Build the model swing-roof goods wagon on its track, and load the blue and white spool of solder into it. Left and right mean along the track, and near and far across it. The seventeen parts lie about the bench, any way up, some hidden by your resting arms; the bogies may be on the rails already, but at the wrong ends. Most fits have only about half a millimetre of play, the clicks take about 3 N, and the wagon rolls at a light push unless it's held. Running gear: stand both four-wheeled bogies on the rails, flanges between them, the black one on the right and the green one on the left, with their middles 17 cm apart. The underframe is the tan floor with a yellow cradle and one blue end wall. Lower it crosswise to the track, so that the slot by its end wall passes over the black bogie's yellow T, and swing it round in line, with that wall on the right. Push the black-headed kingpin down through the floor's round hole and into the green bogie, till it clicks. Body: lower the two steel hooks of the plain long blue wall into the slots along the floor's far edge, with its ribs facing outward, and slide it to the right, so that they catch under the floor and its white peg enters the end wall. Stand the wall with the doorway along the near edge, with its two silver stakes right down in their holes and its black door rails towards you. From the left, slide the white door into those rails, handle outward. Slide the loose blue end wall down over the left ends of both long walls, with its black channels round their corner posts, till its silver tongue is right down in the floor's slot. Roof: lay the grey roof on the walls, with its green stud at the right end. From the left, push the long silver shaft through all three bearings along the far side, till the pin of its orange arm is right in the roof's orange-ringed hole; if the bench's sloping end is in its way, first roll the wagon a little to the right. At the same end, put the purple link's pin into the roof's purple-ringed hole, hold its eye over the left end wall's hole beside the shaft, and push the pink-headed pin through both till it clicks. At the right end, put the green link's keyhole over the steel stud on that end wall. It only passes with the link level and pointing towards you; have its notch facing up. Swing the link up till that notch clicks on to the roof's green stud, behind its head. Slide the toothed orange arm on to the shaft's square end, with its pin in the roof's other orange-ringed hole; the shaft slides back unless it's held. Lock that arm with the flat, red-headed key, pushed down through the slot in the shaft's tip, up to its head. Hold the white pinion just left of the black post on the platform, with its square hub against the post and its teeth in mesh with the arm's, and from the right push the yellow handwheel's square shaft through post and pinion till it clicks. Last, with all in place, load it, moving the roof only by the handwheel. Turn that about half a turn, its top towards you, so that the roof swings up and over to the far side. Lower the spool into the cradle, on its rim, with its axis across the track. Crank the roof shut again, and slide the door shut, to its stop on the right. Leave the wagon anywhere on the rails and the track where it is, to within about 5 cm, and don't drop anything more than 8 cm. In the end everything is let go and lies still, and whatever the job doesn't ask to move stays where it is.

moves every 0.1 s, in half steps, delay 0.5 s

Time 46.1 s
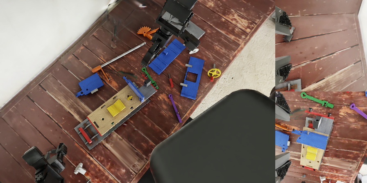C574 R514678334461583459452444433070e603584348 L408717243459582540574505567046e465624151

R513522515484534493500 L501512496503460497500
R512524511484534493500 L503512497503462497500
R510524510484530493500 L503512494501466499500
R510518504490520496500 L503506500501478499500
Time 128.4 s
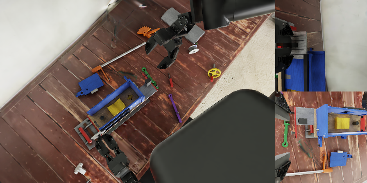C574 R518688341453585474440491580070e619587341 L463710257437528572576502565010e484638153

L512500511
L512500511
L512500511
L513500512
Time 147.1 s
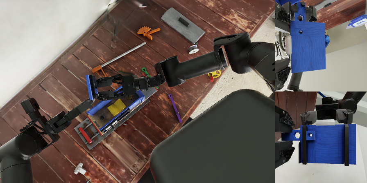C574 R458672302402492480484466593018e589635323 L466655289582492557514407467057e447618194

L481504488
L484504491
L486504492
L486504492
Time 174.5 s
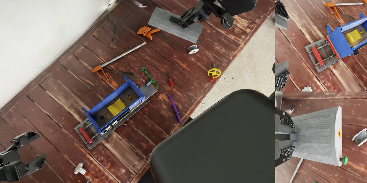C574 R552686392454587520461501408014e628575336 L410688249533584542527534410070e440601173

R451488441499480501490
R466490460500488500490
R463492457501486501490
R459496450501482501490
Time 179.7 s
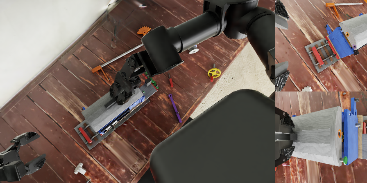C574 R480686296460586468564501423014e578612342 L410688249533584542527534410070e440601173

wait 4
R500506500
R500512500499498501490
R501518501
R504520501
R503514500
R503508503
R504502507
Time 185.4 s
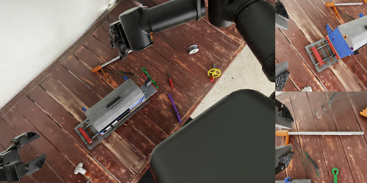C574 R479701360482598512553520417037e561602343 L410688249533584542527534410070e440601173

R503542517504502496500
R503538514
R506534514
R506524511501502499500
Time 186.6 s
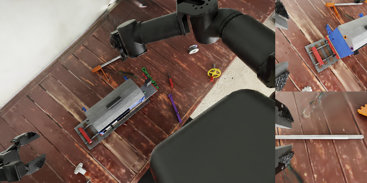C574 R478720368485597517552523418037e552611336 L410688249533584542527534410070e440601173

R503504500
R500498506
R499498504
hold
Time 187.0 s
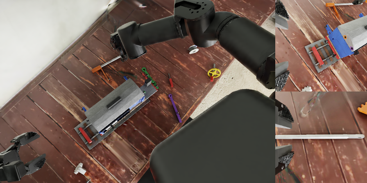C574 R478723370486597518551523417037e551612334 L410688249533584542527534410070e440601173

hold
hold
R497518503
R496532504
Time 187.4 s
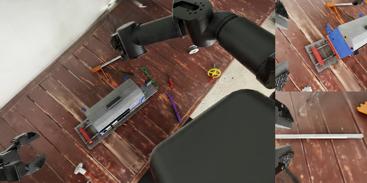C574 R478723370486597518552523418037e550612334 L410688249533584542527534410070e440601173

R502538504
R506532508
R504520507
R506516505
R503516503
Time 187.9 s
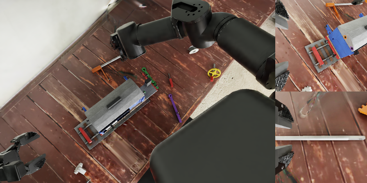C574 R477726370485597518552523418037e548613332 L410688249533584542527534410070e440601173

R503518503
R503518503
R506518505
R507514504
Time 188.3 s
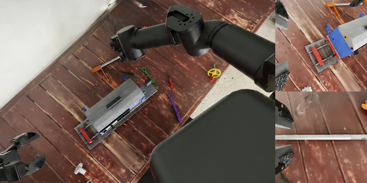C574 R476730371485597518552523418037e544616327 L410688249533584542527534410070e440601173

R506508503500500497462
R504504501500500497462
R503504500501500499472
R507504501501500499489
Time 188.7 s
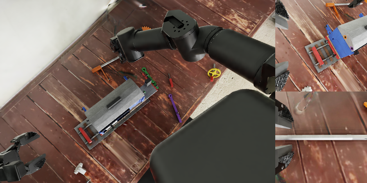C574 R476733371485597518552523418037e541618323 L410688249533584542527534410070e440601173

R507504501501500499489
R506504500500500500489
R506504500
R506504500
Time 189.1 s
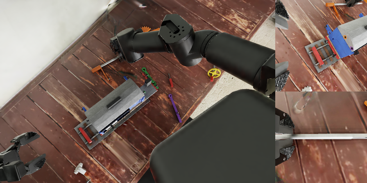C574 R476734372486597518552523418012e540619321 L410688249533584542527534410070e440601173

R506504500
R506504500
R507468496 L519470521502504513470
R507468496 L520468522503504514470
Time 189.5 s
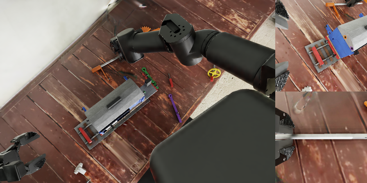C574 R476734372486597518552523418012e540619321 L410688249533584542527534410070e440601173

R490442493497500503490 L531442537506506522476
R487426452486504506490 L538434544504506531490
R491410431479510511490 L551412562508512535500
R487412411475510512490 L550414561507510537500
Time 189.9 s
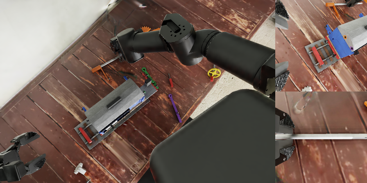C574 R478733371487597518551522417012e542617324 L411688250531586541526534410065e440599170

R487414406474510514490 L550414558507510537500
R489412413476512513490 L551416556507510534500
R493412414475512512490 L548420554507510534500
R493416408475510512490 L544428550507508531500
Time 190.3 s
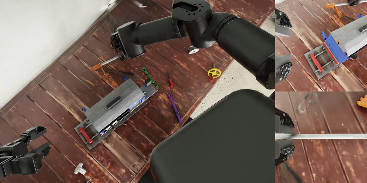C574 R479720365485598512546517413012e552611335 L419675259516589543514541410041e442593160

R494418412475512512490 L543432548505508527500e492512523
R495430427479510511490 L532446539504506523500e491516524
R495442441483508509490e526494508 L528460532505506515500
R498448446483508509490e521492506 L523470525503504514500
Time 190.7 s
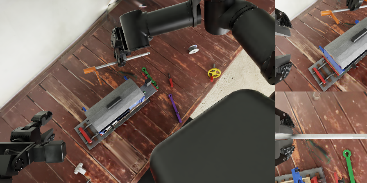C574 R478704346478597494537503407012e563606342 L429659270496589546498546411040e442589157

R498464470492504506490 L513478518502502510500
R495464470492506506490 L516478518502504510500
R499456452485508505490 L515472519502504513500
R497454453485506508490 L519470521503504511500
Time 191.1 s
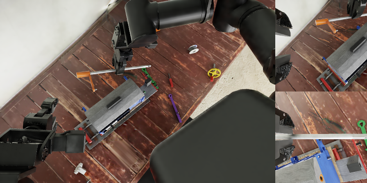C574 R478691331471594483530492405012e569606344 L435649277484586548487547412040e441590160

R496454458486508509490 L519470521503504511500
R500452450485508508490e520492505 L520470522502504513500
R499464466490506505490e512486508 L516478518502502510500
R496466475493506504490 L513480515502502510500
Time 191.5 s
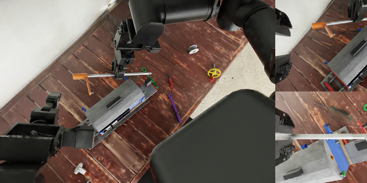C574 R479682321466591474526483405012e573605345 L438644281478584550481546413040e439591165

R499460460487506505490 L515476517500502511500
R497458456486506506490 L519472521502504510500
R497462462487506507490 L518474519503504511500
R498466465489506506490 L513478515502502510500
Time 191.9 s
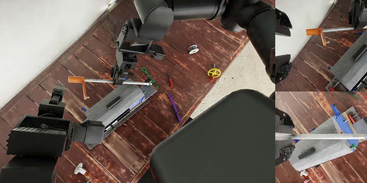C574 R479673312461586468522475406012e576606345 L442638285472581552475546415040e438592170

R499468469490506505490 L516480515500504508500
R498470473492506506490 L512480514503504508500
R498474476493504504490 L512480514503502508500
R498480479493502502490 L507490507
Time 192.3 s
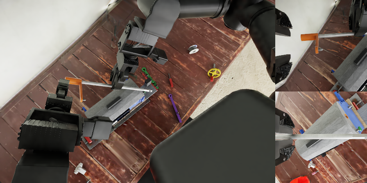C574 R479666304457582462519467407012e579605345 L444633289466578553471544415040e437592175

R495484485494502503490 L504494504
R495486487496504504490
R500490492
R498490493
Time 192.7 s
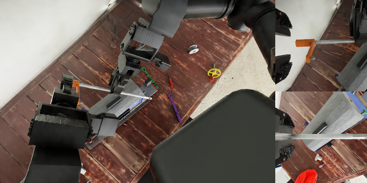C574 R479660298453578459516462409012e581606345 L447630291463576554467543416040e436592179

R497488492496502502490
R497486489
R497490492
R497494497
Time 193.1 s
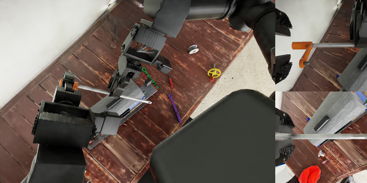C574 R479658295451577458515460410012e582606345 L447629292463575554466543416040e436592181

R496496499
R496496499
R496496499
R496496499
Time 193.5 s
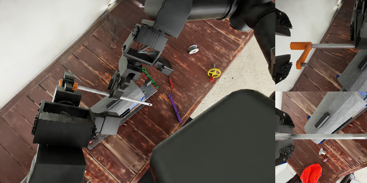C574 R479656293451576457515459410012e583606345 L447629292463575554466543417040e436592181

R497496500
hold
hold
hold
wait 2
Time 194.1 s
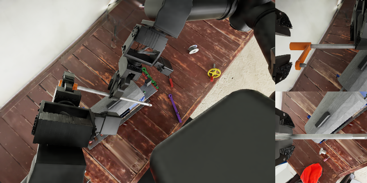C574 R479656293451576457515459410012e582606345 L447629292463575554466543416040e436593181

L493514510
L488526516
L488530519
L492526514501500501500
L496516510
L496516507
L493512510
L493514510
L496514510
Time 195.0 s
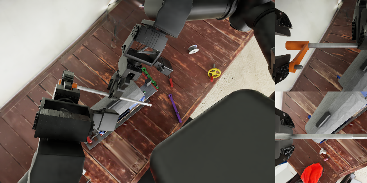C574 R479656293451576457515459410012e582606345 L445633295462574555466544417040e436594182

L496514510
L497512509
L499506504500502500460
L500504503500502500460
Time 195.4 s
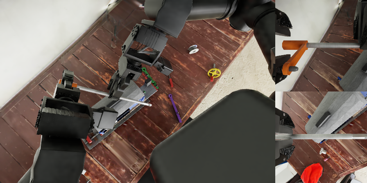C574 R479656293451576457515459410012e582606345 L444636296462574555466544417040e436595182

L499502501500500500469
L499502501500500500479
L499502501500500500479
L497502500500500500479
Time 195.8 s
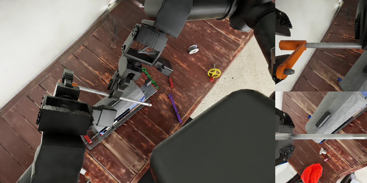C574 R479656293451576457515459410012e582606345 L443637297462574555465544417031e436596183

R501500499499500501519
R501500499499500501519
R501500499499500499516
R503504500500500497507
R504498504
R509490505
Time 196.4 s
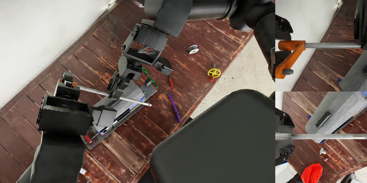C574 R479655293450575457515458410013e582606345 L443638298462574555465544417022e436596183

R526462525
R541436538
R525454532
R505484510
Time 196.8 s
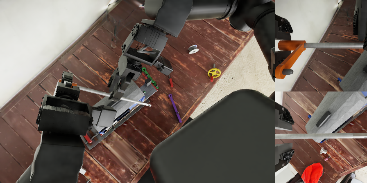C574 R479655293451575456515458411029e584605346 L443638297462574555465544417022e436596183

hold
hold
hold
R497510503497510494540 L490474490500496497490
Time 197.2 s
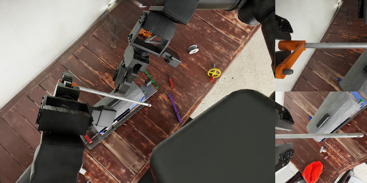C574 R485647299450575457514458410029e587601347 L443638297462574555465544417022e436596183

R493520507494518486540 L480448478500492494490
R493522510494520486532 L471438478501490496490
R490520510495520487515 L462462467501488493490
R490522510494520486505 L453482456501484490490
R490522510494520486500 L446490446501482490490
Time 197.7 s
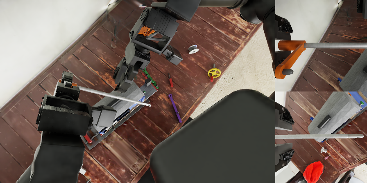C574 R484647299450576457512457410037e588600347 L443637296463576554467543416022e436595182

R495514509497512492500 L468494467501488493490
R495514506495512490500 L466498466500488492490
R492518509494518486500 L459500456500486489490
R490522510494520486500 L443496447500482489490
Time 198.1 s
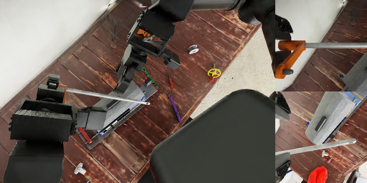C574 R483651300453579461494453412070e587601347 L435629289463577551477545414022e436591176

R493514507497512492500 L464496466500488494490e509502473
R495514506497512492500 L464498466500486494490e509502476
R493518507495518487500 L456504456500484489490
R492522509494520486500 L442500445498480487490
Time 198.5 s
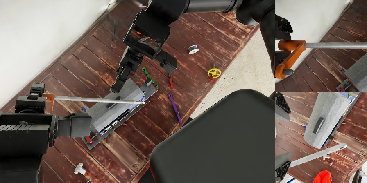C574 R482654302455581463481451415070e585602347 L428628281464580548488547412022e438589168

R496516504495512490500 L462498464498488493490
R497518506495512490500 L464498466500488494490
R495520509495518487500 L456500456501484490490
R492524509494520486500 L442500445500480489490
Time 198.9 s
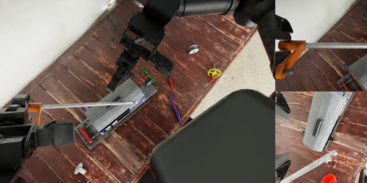C574 R480657303457584466468451419070e583603347 L420628273464582544500547412022e440587161

R496516504495512490500 L464500466498488493490
R497518506495512490500 L464498466500488492490
R493520507494518486500 L458500455500486489490
R493524507492520485500 L440498444500480489490
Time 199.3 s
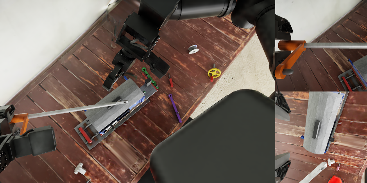C574 R479660305460586468455451425070e582604346 L412628264466585540512546412022e443585155

R496516504495512490500 L464498466500488494490
R497518506497512489500 L464502466500488494490
R495520506495518487500 L458508457501484490490
R492522509494520486500 L445510445500480489490
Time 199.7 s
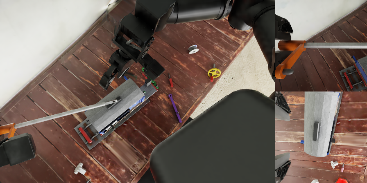C574 R478664306464588469443453433070e580605345 L404629256468588536524544413022e445583151

R497516506495512490500 L465506464498488493490
R496516504495514490500 L466514466498488493490
R496522507495518487500 L460524457500486489490
R495526506494520486500 L450530448500482489490
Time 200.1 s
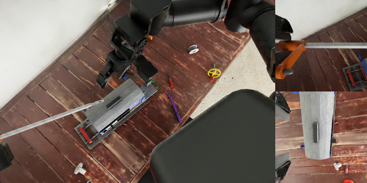C574 R476667307468590470433456441070e578607345 L395629248470589533535543417022e446581148

R497516506495512490500 L469520466498488493490
R496516504495512490500 L472526468498490493490
R495520509494518486500e486520489 L466538463501488490490
R493524507494520486500e483520486 L458548455500484489490
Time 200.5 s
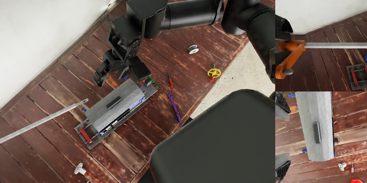C574 R475670309471591470423460450070e576609344 L387632240473591530545540420022e447581146

R496516504495514490500 L474532470498490493490e497516506
R495514506495514490500 L487542485498496496490
R493518507495518487500 L491562489498498496490
R495522509494520486500 L490576482498494496490
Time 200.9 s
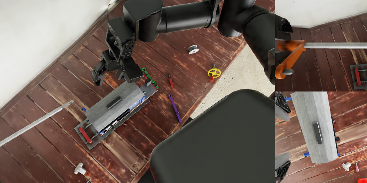C574 R474673310476592470415465460070e573611342 L380637233475593528554537425022e448581146

R499516504495512490500 L494548489
R497516506495512490500 L500550494
R495520506494516486500 L499564501
R493524507495520485500 L506582497
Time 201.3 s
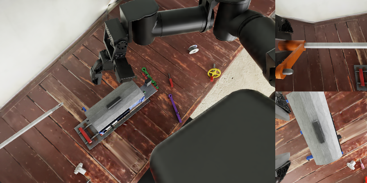C574 R473676311479593470410470470070e571613341 L376644228477594527559535427022e447583147

R496516507497514492500 L506554497
R496514507495514490500 L503552497
R495518509494518486500 L500564500
R492522509494520486500 L506582497
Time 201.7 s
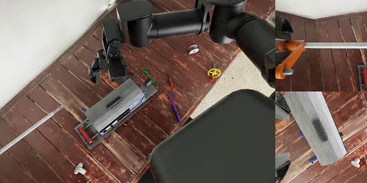C574 R471680312484593468404477482070e568614339 L374657227477594526561535429022e447586147

R493512507497512492500 L506552497
R495514509495514490500 L503550497
R492520509494522486500 L500562500
R493520510495520485500 L506568497
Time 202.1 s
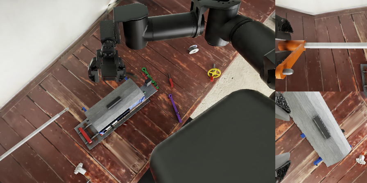C574 R470683313488593467401485494070e564616338 L374669227477594526561535429022e447589149

R490522510494522483500 L506568497e501536517
R488526513491528480500 L501570499e501540520
R493520510494520486500 L506550500
R493518513495520487500 L504544498
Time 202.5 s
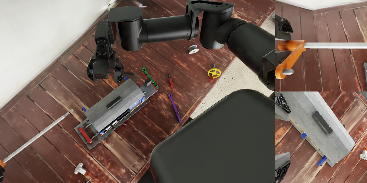C574 R469687315491593465400494507070e560617335 L374680227477594526561535429022e446593151

R489524514492526482500 L499552499
R488528513491530478500 L506564497
R488528516492530479500 L506560497
R489526517494528480500 L501550499
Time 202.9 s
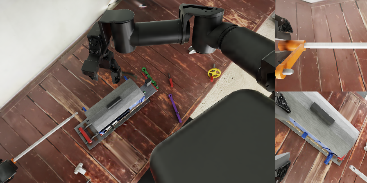C574 R467691316497592461403506522070e553618332 L375692226478594526561534428022e446599155

R492524514494526483500 L503548497
R492520514494524483500 L504544498
R493520513494522486500 L504538498
R496510510497514492500 L503524500
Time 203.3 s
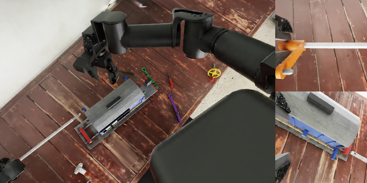C574 R465696318501590456410520539070e545617327 L375702227477594526561535428022e446604158

R500504508498506496500e483486495 L503520500
Re492488500 L500522500
R502502507 L503522500
R503502503 L503518500
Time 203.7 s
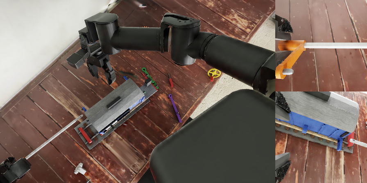C574 R463701319504588452420532551070e536615321 L375710226478594526561534428022e446607161

L501518501
L500518500
L501512501
L503506503
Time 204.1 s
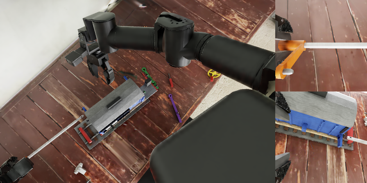C574 R463701320504587451422534553070e532613319 L375714227478594526561534428022e446609164

L507502507
L506502505
L506502503
hold
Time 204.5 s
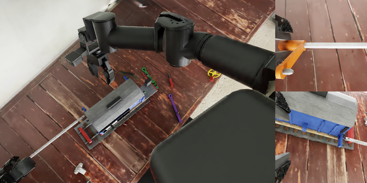C574 R462701320504587451422533553070e532613319 L375716227478594526561534428022e446611165

hold
hold
hold
hold
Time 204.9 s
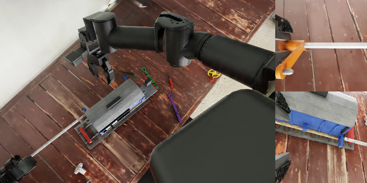C574 R463701321504587451422534553070e532613319 L375716228478594526561534428022e447611165

L504502498
L506502497
L509500503
L510500507
L512500511
L510500507
L509500505
L506500505
